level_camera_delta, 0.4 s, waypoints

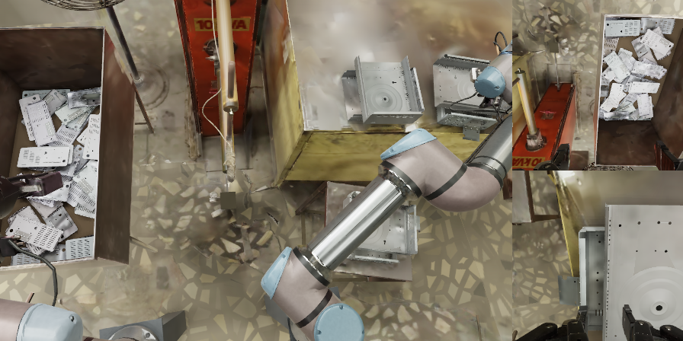R 881 1022 605, 28 96 -3, 12 -1 99, 39. L -349 626 174, -8 88 47, -99 -1 -15, 88. Camera 1165, 8 95 30, 100 -9 0

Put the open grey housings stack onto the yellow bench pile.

R496548503500500500501 L500500500500500500501
